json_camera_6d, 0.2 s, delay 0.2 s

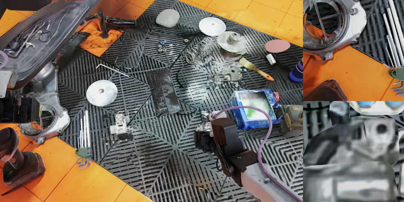R 204 115 811, -6 -21 98, 100 -7 5, 65. L -367 25 623, 3 8 100, 100 1 -3, 94. Camera 854, 0 -51 -86
{"right": {"position": [0.204, 0.115, 0.811], "rotation": [-0.054, -0.976, -0.211, 0.997, -0.066, 0.051], "gripper": 0.065}, "left": {"position": [-0.367, 0.025, 0.623], "rotation": [0.014, -0.997, 0.079, 0.999, 0.011, -0.033], "gripper": 0.094}}

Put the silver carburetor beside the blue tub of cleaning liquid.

{"right": {"position": [0.262, 0.160, 0.801], "rotation": [-0.009, -0.977, -0.214, 1.000, -0.009, 0.000], "gripper": 0.025}, "left": {"position": [-0.367, 0.025, 0.623], "rotation": [0.014, -0.997, 0.079, 0.999, 0.011, -0.033], "gripper": 0.094}}
